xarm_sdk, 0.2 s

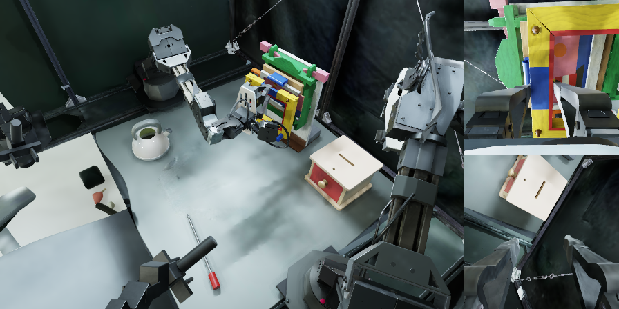R 185 -326 359, 37 27 -89, 72 52 46, 47. L 150 -5 258, 97 26 -3, -3 3 -100, 25. Camera -311 -529 794, 35 55 -76, 84 -55 -1
right.set_servo_cartesian([185.2, -325.7, 358.6, 152.8, -0.1, 125.7])
right.set_gripper_position(649)
left.set_servo_cartesian([149.7, -4.7, 257.5, -91.4, 2.1, -75.2])
left.set_gripper_position(349)

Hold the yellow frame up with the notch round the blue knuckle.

right.set_servo_cartesian([185.3, -325.8, 358.7, 152.8, -0.1, 125.7])
right.set_gripper_position(663)
left.set_servo_cartesian([160.7, 0.4, 278.2, -90.9, -0.7, -73.9])
left.set_gripper_position(0)
